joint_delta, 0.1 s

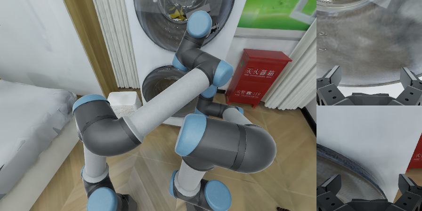R joints -202 -88 121 -183 -89 0, 615 -350 641, 81 -31 -51, -36 -93 0, 85. L joints -239 -71 55 -135 -58 -42, 611 -262 959, 83 -36 -42, -20 -90 39, 85. Camera -110 -4 1231, 68 -2 -73, -6 -100 -3

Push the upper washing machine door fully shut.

R500500500500500500501 L501503500499500500501
